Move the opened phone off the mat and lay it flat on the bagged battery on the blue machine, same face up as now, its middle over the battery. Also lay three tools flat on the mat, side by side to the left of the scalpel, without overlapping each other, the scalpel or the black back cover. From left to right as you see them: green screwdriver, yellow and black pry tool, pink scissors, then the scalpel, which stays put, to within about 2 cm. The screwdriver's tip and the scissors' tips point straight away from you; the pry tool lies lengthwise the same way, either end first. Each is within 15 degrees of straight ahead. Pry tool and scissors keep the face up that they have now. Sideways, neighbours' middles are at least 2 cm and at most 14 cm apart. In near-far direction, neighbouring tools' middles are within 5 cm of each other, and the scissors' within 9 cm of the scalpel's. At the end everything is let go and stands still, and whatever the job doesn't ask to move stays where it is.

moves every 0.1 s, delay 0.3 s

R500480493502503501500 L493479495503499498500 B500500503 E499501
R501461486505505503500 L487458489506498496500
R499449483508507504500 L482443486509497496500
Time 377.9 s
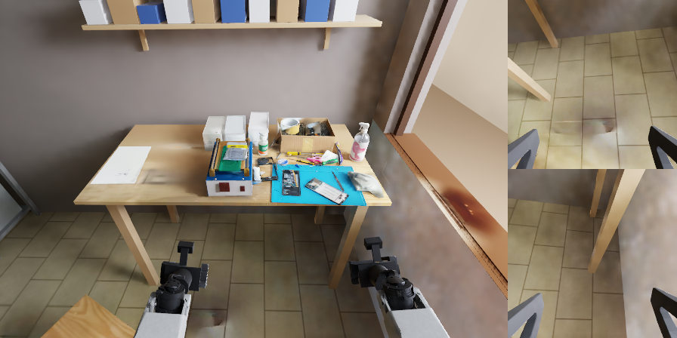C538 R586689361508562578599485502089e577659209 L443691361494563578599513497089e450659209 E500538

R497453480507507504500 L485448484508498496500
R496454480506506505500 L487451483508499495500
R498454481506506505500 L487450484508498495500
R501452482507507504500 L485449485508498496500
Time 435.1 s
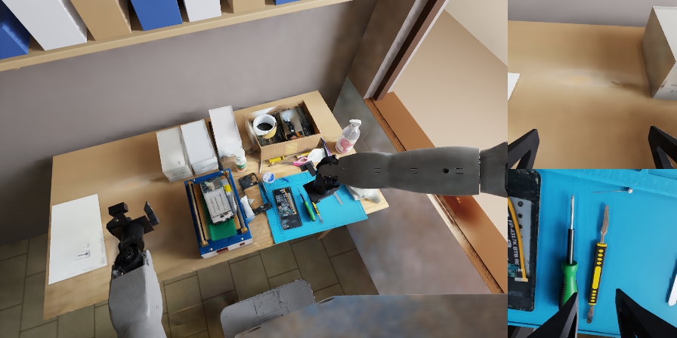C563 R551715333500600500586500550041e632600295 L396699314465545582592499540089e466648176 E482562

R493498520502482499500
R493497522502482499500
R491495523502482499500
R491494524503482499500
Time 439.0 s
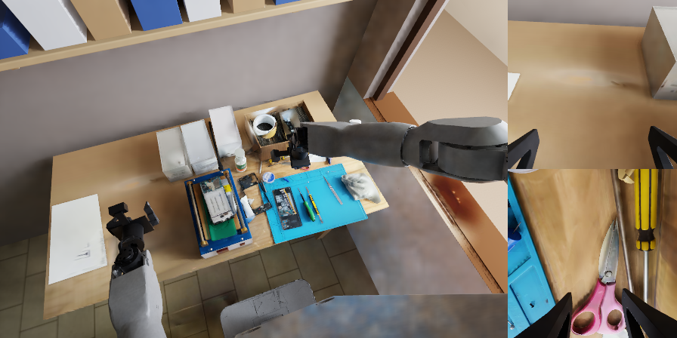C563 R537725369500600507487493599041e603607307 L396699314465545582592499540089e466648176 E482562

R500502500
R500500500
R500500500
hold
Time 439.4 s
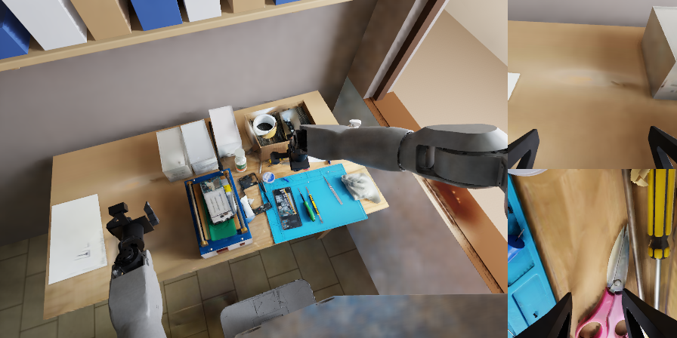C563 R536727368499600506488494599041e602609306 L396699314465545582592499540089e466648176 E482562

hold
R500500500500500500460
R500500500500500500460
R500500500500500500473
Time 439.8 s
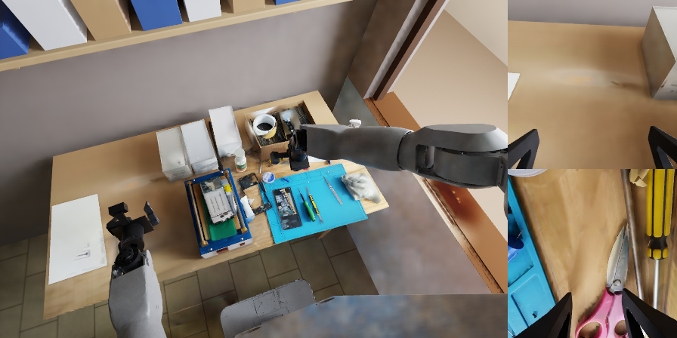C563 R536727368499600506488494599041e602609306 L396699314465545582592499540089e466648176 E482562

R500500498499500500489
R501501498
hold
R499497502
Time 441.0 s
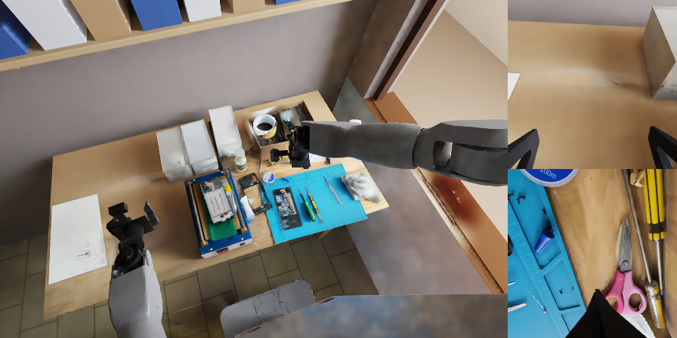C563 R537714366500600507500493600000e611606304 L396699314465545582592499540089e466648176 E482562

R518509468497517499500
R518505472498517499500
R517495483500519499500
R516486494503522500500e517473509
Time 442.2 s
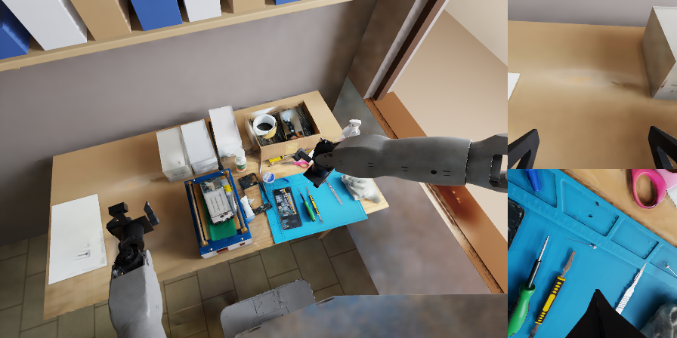C563 R553714344505600505570493571000e630602296 L396699314465545582592499540089e466648176 E482562

R515501483500518500500
R516507478499515500500e511495493
R512508480499510500500e507493497
R507506493499504500500
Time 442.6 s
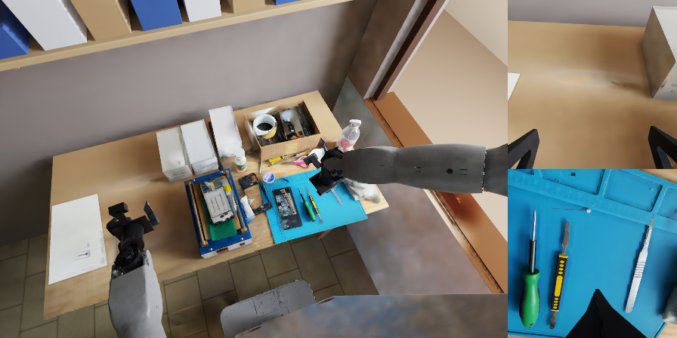C563 R558713338505600504586494550000e635600293 L396699314465545582592499540089e466648176 E482562

R502505503501502500500
R499505506
R499507501
R498506499499501500500
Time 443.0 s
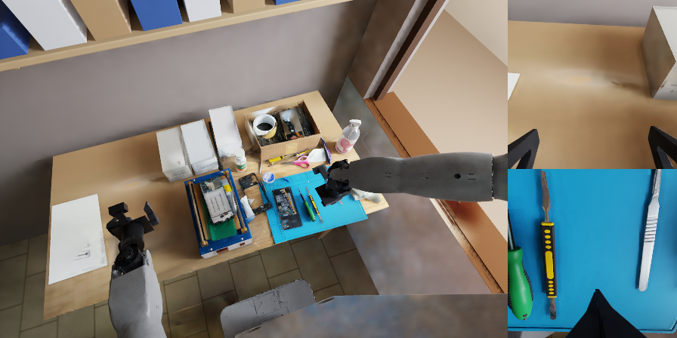C563 R564719330506600501592494539000e638600290 L396699314465545582592499540089e466648176 E482562

R499506499
R501507499e496498504
R500506499500501500500e497498504
hold
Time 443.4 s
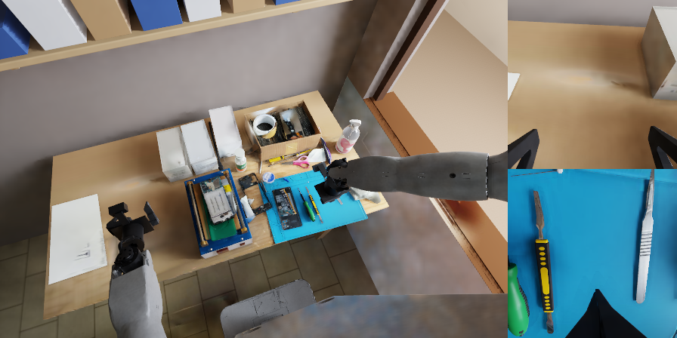C563 R563720331506600502592493539000e636601291 L396699314465545582592499540089e466648176 E482562

R497497504
R498497503
R499498502
R499498502
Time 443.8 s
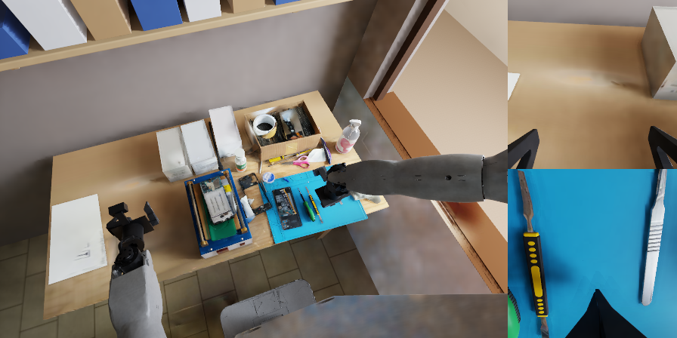C563 R564724329507600501592493538000e636601291 L396699314465545582592499540089e466648176 E482562

R499498502
R499498501
R500498501
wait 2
R497489504500495501540
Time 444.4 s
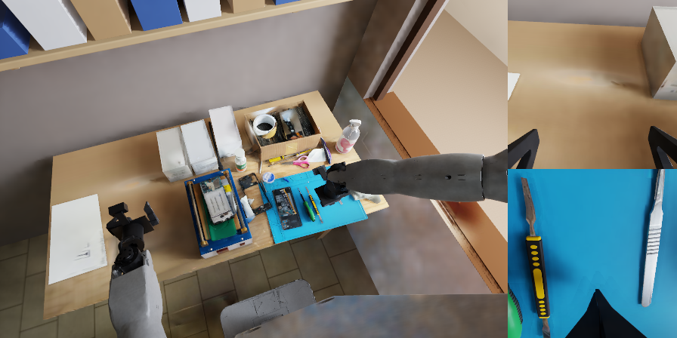C563 R564723330507600501592493538000e635601292 L396699314465545582592499540089e466648176 E482562

R495479507500491500540
R491481514501485500533
R491489519502481500513
R490495520501481500500
R489498517500481499500
R486497517500480500500
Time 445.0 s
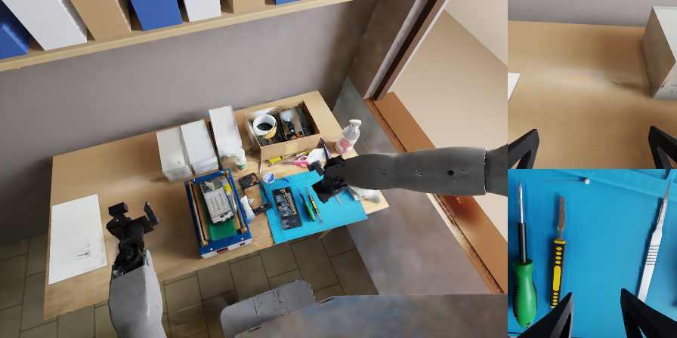C563 R560717336505600504584494555041e634599295 L396699314465545582592499540089e466648176 E482562

R487497517501480500500
R488495521501481500500
R488495522501481500500
R487494522502481499500e487497511
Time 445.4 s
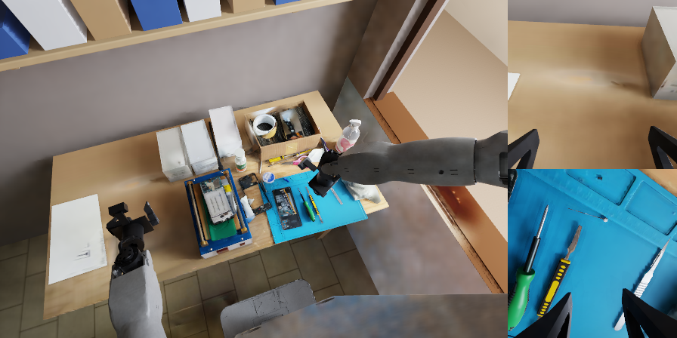C563 R556718340504600504565495576041e630597300 L396699314465545582592499540089e466648176 E482562

R486495521502481500500e488499509
R488498516500481500500
R491501512500480499500
R488496519501480500500e487498509
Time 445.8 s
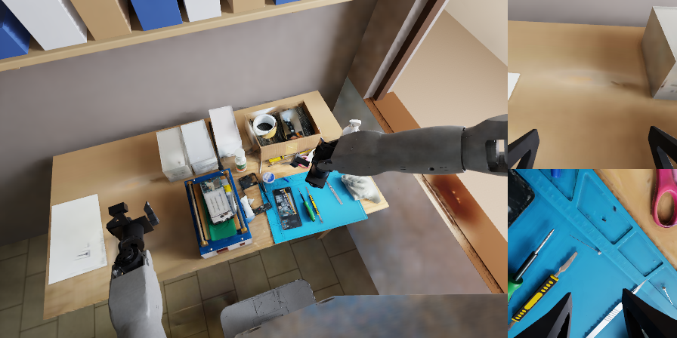C563 R550715350501600507541493591041e625595305 L396699314465545582592499540089e466648176 E482562

R484492524502481500500e488501506
R487496521502482500500
R489500514500481500500
R488499519501480500500
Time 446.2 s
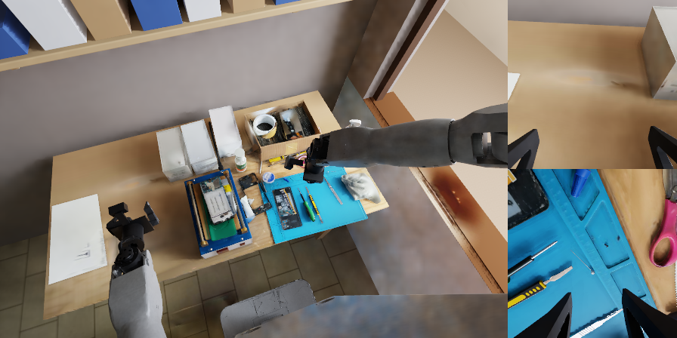C563 R547716353501600506517494598041e620593309 L396699314465545582592499540089e466648176 E482562

R485499524501480500500e483506504
R488497518501489500500e491513496
R493506510501497500500
R502517499499498498500
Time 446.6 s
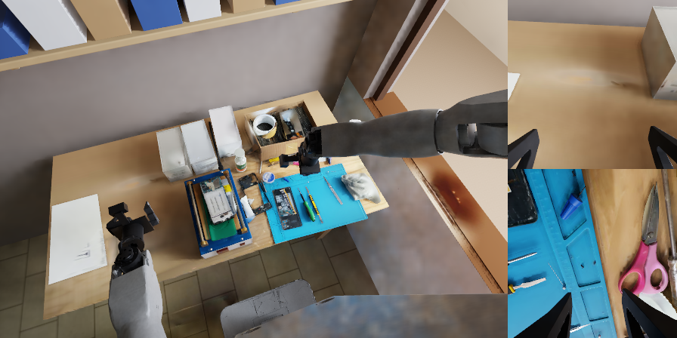C563 R542716362500600506484494599041e613593313 L396699314465545582592499540089e466648176 E482562

R503519501e491518491
R497510505499498500500e493519490
R497510502
R501510499
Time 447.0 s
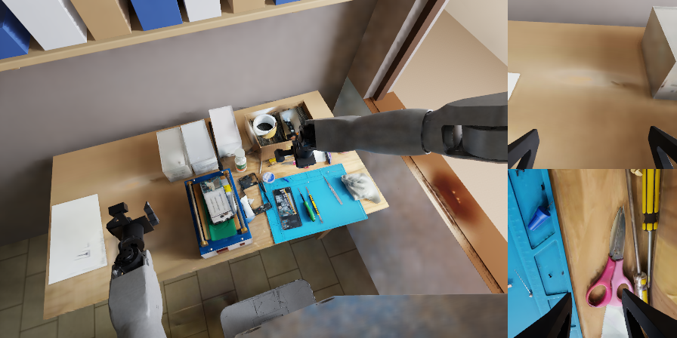C563 R539717367499600508482492598041e610596313 L396699314465545582592499540089e466648176 E482562

R500506503500499499500
R498505504e495513492
R498506504500498499500e495515490
R500510497
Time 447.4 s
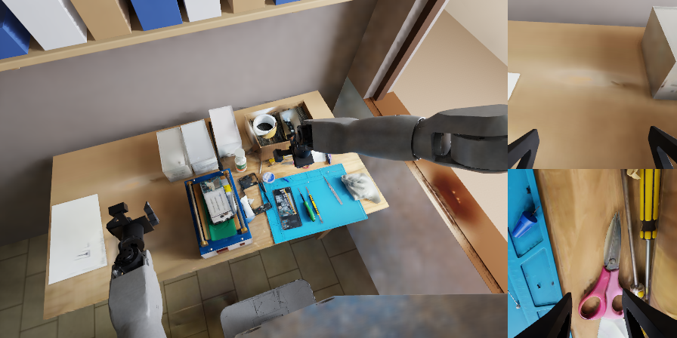C563 R538721369498600507481493598041e607602310 L396699314465545582592499540089e466648176 E482562

R503510490
R502504494
R501500498
R501500498
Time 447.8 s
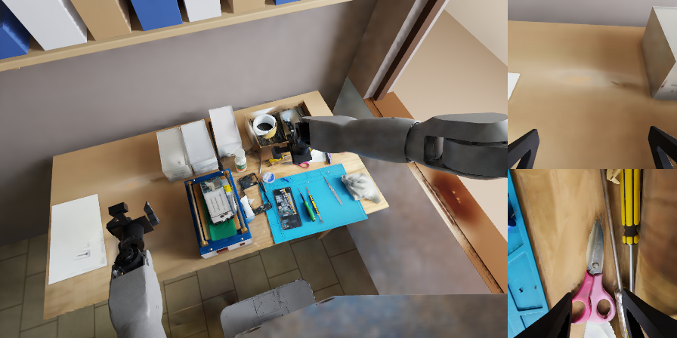C563 R537722371498600507479492598041e605605308 L396699314465545582592499540089e466648176 E482562

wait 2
R500503500
R498505501500499500500
R497504500
R496504499
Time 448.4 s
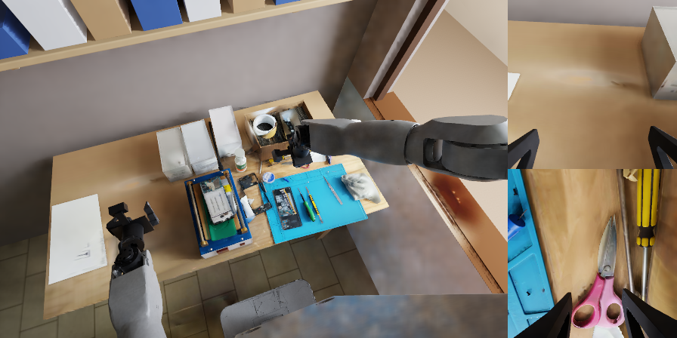C563 R537723371498600507479493598041e604605308 L396699314465545582592499540089e466648176 E482562

R497505500500499500500
R498504500e496508494
R499505499e497509493
R500510494
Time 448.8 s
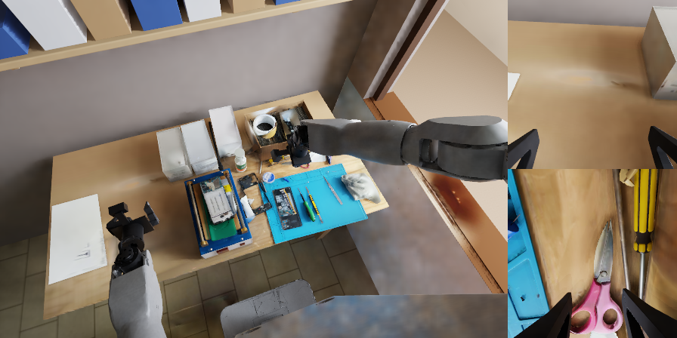C563 R536724372498600507478493597041e603607308 L396699314465545582592499540089e466648176 E482562

R501508495
R499504498
R499502499
R499502500
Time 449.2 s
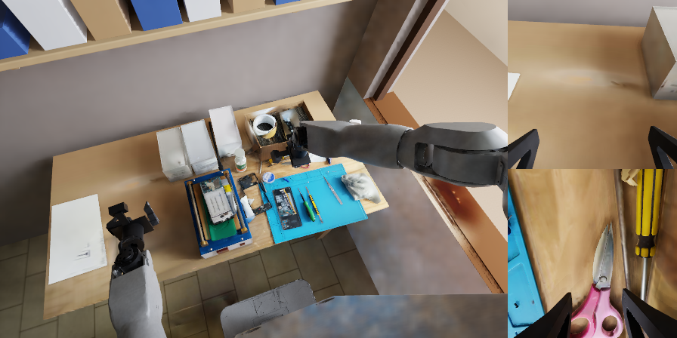C563 R536726371498600507478493597041e601609306 L396699314465545582592499540089e466648176 E482562

R499503499
R499503499
R499503499
R499503499
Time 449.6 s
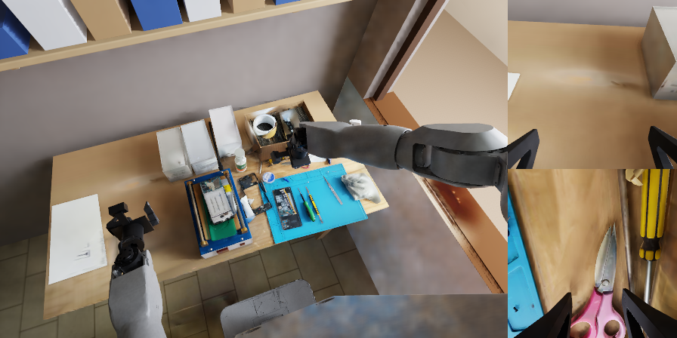C563 R536727371498600507478493597041e601609306 L396699314465545582592499540089e466648176 E482562

R499503499
R500500500
hold
hold
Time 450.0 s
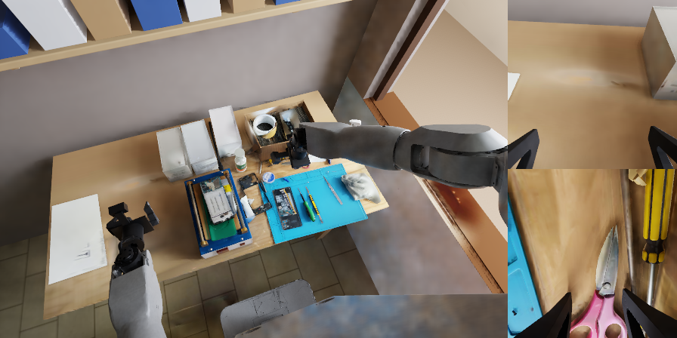C563 R536728371499600506478494597042e600610306 L396699314465545582592499540089e466648176 E482562

hold
R500500500500500500460
R500501500500500500460
R500500501500500500473
R500500501500500500476
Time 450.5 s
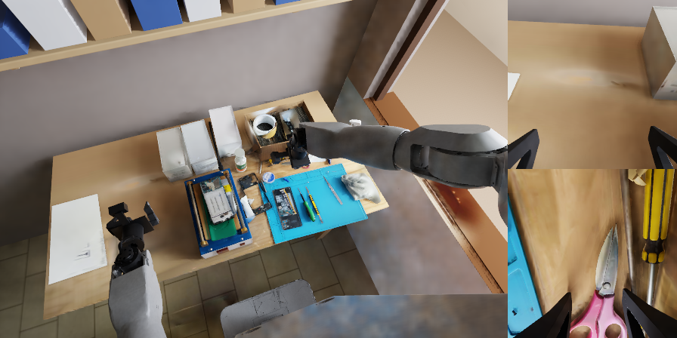C563 R536728371499600506478494597027e600610306 L396699314465545582592499540089e466648176 E482562

R500500501501500500476
R500500500501500500476
R500490500
R501480499
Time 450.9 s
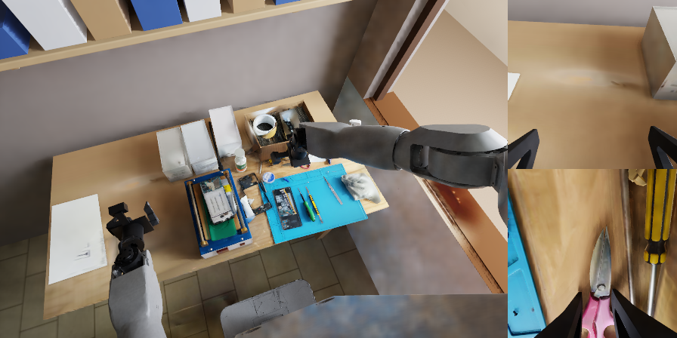C563 R536728371498600506478494597024e600610306 L396699314465545582592499540089e466648176 E482562

R503467494499506500490
R509459495499513499490
R513470490499517500490
R514484486500519501490
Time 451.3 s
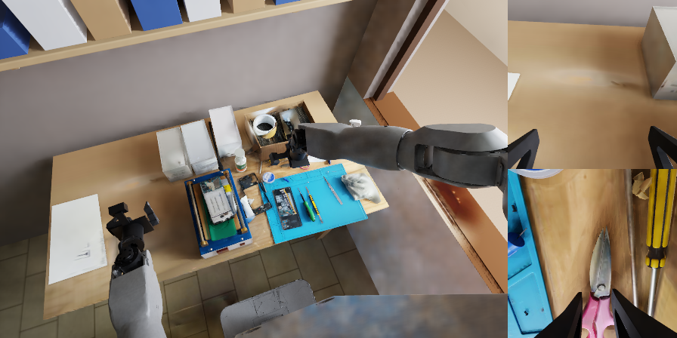C563 R536724368500600507479493598024e604608306 L396699314465545582592499540089e466648176 E482562

R516496479499519500490
R518505468497519499490
R517507467497519499490
R516505469497519500490
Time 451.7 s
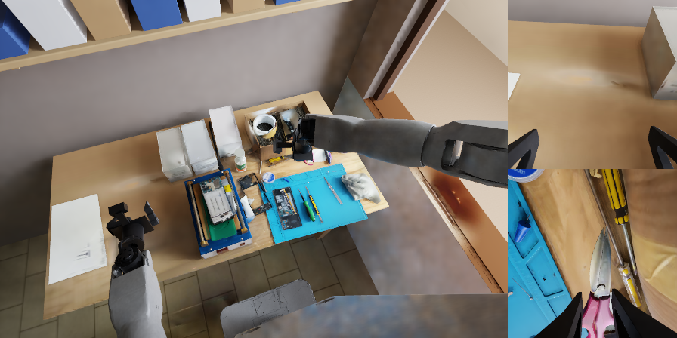C563 R539712369499600510503490599024e613606304 L396699314465545582592499540089e466648176 E482562

R515502473498519501490
R516492483500521500490e517466517
R517486488501525500490e518470511
R519487485501527500490e520479502
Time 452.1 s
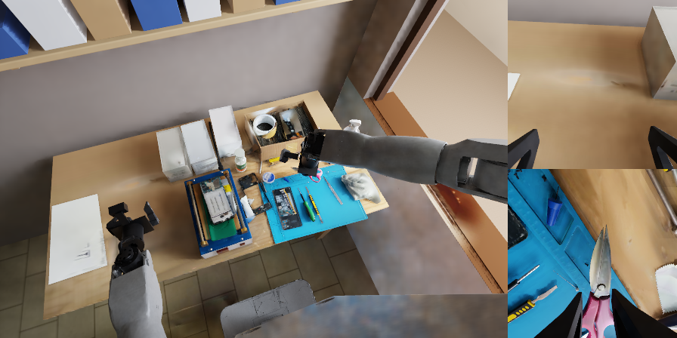C563 R546719352503600504529495596024e620607298 L396699314465545582592499540089e466648176 E482562

R522492475499528499490e523489491
R522496470498527499490e523496484
R522501464497526500490e523500480
R520502465497524500490
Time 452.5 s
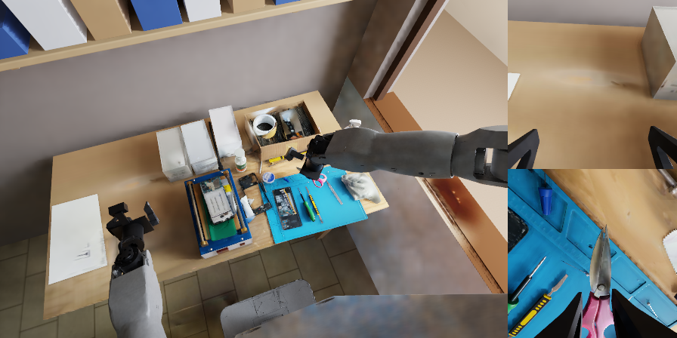C563 R549714352503600508554492584024e626602299 L396699314465545582592499540089e466648176 E482562

R518501470498521500490
R514500475499519501490
R512503475499518502490e513492493
R511503480499517501490e511490497
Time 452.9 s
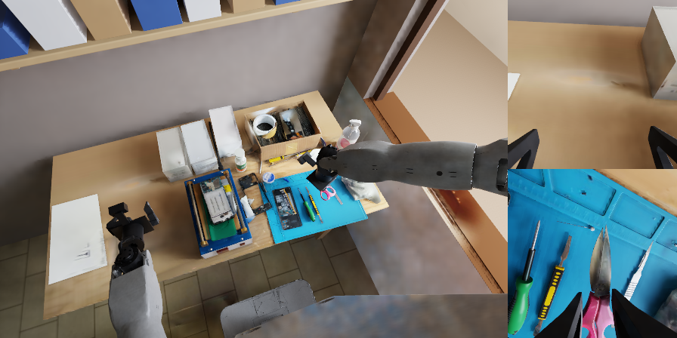C563 R558716339507600504579492561024e633601294 L396699314465545582592499540089e466648176 E482562

R508498493500511500490
R501501501501505502490
R499507498
R498508498499502501490
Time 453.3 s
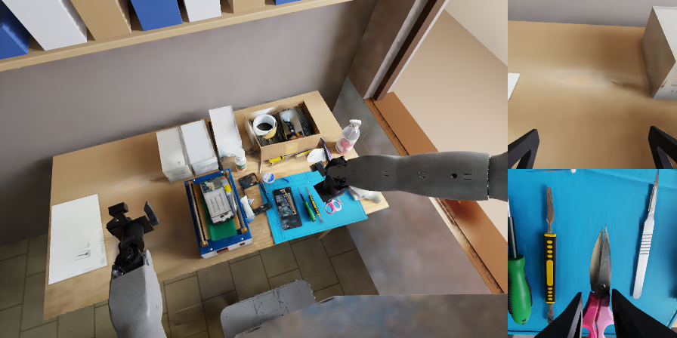C563 R563717331508600502591492541024e637601290 L396699314465545582592499540089e466648176 E482562

R500508499
R496507498e495498506
R495506498e495496507
R496504502500501502490
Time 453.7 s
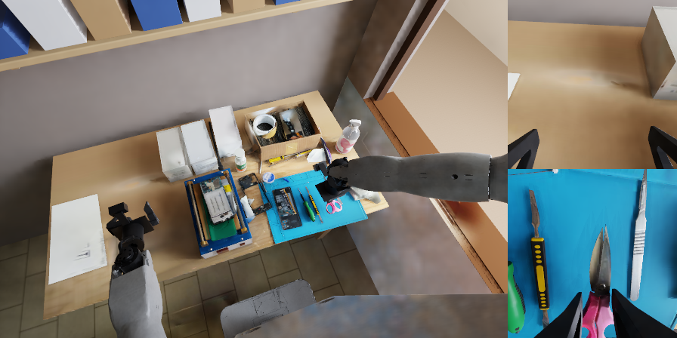C563 R564720332508600502592492539024e637601290 L396699314465545582592499540089e466648176 E482562

R494501507501502502490
R495500503
R495499501
R496498501
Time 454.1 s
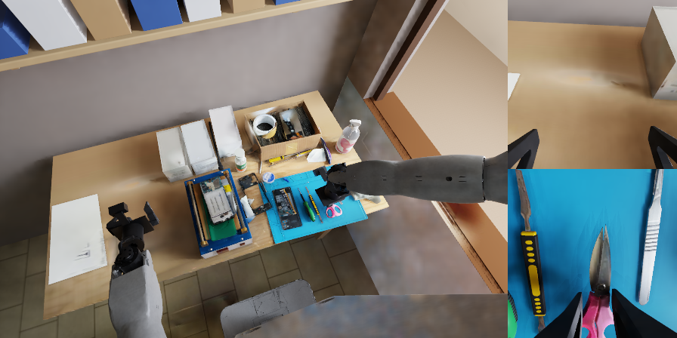C563 R565724330508600502592492539024e636602291 L396699314465545582592499540089e466648176 E482562

R497498501
R497497501
R497497501
R498498501
R498498501
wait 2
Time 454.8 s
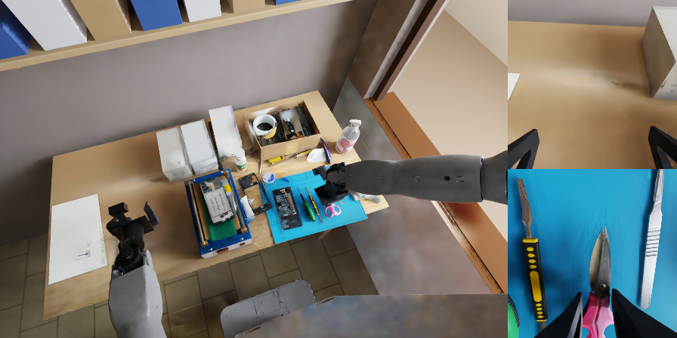C563 R564724330507600502592493538024e635602291 L396699314465545582592499540089e466648176 E482562

hold
R498502500500498500490
R497504499500495500490
R496506499500494500490
R497504500500495500490
R499506498
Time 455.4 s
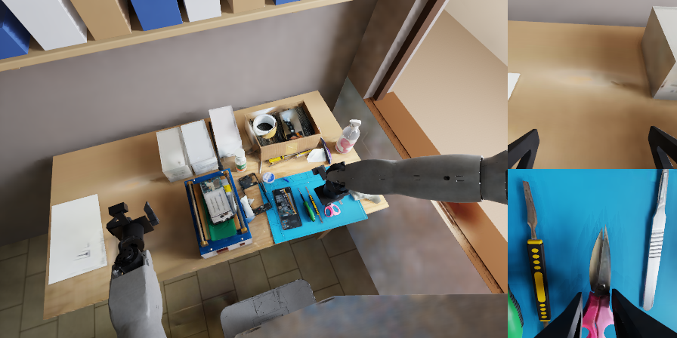C563 R563724330506600501592494539024e635602291 L396699314465545582592499540089e466648176 E482562

R500507499
R500504500
R500502498
R500501498
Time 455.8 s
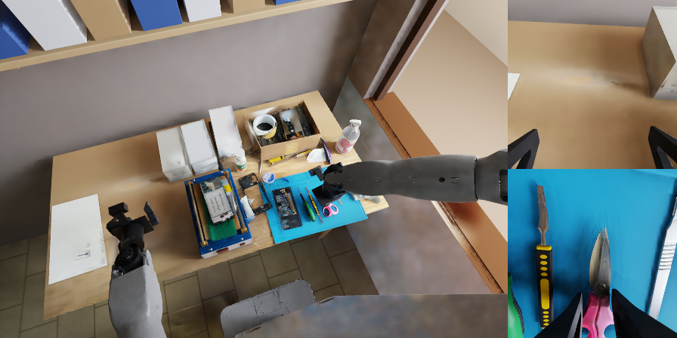C563 R562726331506600502590494544024e633603292 L396699314465545582592499540089e466648176 E482562

hold
R500500499500499500514
R501500499500499500510
R501500499500500500509
hold
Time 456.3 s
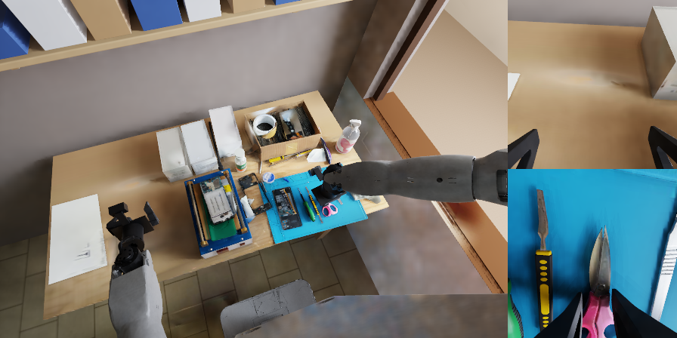C563 R562727331506600502590494544025e633604292 L396699314465545582592499540089e466648176 E482562

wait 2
R501489500
R500479500
R500464499500500500540
R502453502501500500540
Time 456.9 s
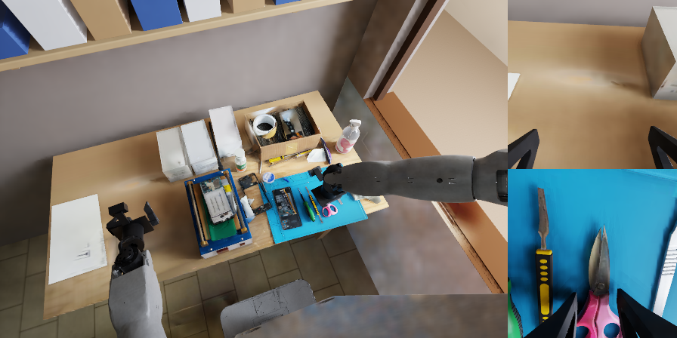C563 R561727331506600502589494544033e634602292 L396699314465545582592499540089e466648176 E482562

R497449499506501504540
R494452494510502507523
R493459484511503509511
R494465479511503509500
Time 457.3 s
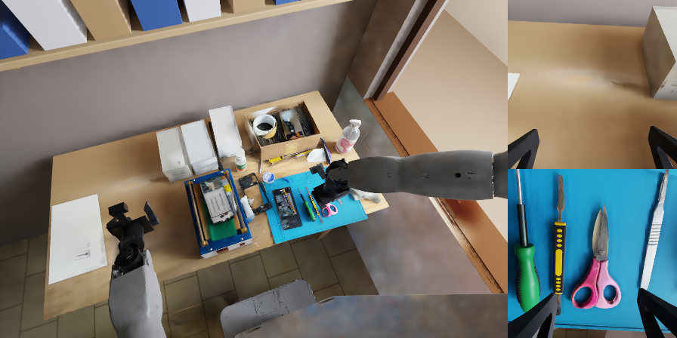C563 R560711330504600505590495544079e640596290 L396699314465545582592499540089e466648176 E482562

R499482482506502505500
R502494492
R503500501
R499498501
